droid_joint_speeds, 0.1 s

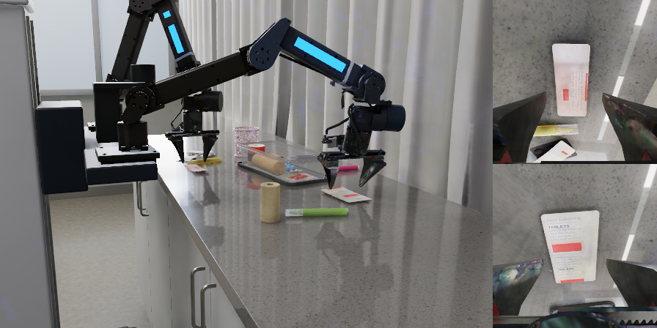R joints -11 160 133 -68 -16 -103, 490 -307 33, -3 26 -96, -100 0 3, 82. L joints -31 112 42 -21 -1 -129, 220 118 35, -1 0 -100, -99 -14 1, 68. Camera -118 -1252 311, 34 92 -20, 94 -35 0

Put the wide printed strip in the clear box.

[0.00, 0.04, 0.05, -0.03, 0.01, -0.04, 0.02, 0.00, 0.00, 0.00, 0.00, 0.00, 0.00, 0.19]
